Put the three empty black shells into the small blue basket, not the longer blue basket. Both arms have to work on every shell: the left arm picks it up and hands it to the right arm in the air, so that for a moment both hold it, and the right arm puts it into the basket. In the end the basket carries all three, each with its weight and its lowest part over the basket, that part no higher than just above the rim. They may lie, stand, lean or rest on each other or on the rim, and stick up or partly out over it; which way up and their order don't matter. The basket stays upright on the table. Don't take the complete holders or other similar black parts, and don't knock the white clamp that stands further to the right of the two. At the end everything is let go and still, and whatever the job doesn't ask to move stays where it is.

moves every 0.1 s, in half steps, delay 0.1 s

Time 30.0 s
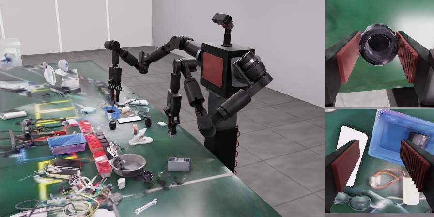C520 R418676779496598482431510571052e462634843 L511675654494599515464484592042e548640594

R548448437481468506500 L447446566517500506490
R548448437481470506500 L447444566517502506490
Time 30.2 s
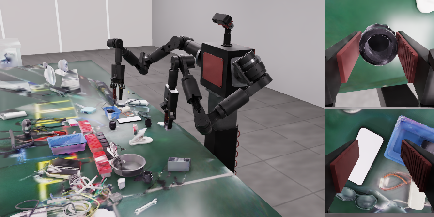C520 R423671772496597476423513562053e462635842 L505669661491597521465477591042e544637596

R548448437480470507505 L447444566517502506490
R549448437482468508505 L447446566517500506490
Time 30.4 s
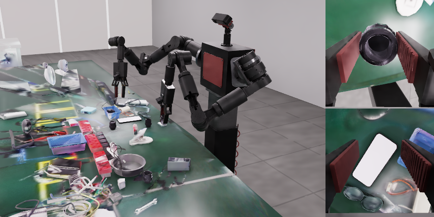C520 R428666766497595468416515552053e462636840 L500664668489596527466471589042e541635600

R549448437482468508506 L447446567517500506490
R548446435480468507500 L447446566517500506490
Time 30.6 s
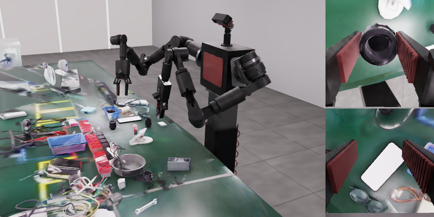C520 R433660760499593462410516541057e462636838 L494658674487594532467465588042e538632603

R548446435481470506500 L449444566517500506490
R548446437481470506500 L450446564517500506490
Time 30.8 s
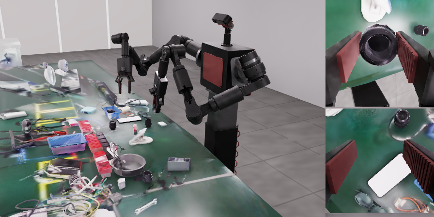C520 R438655753501590456406516529058e461636835 L489653681485591538467459585042e535630606

R548446437482468508500 L449446566517500506490
R548446437482468508500 L449446566517500506490
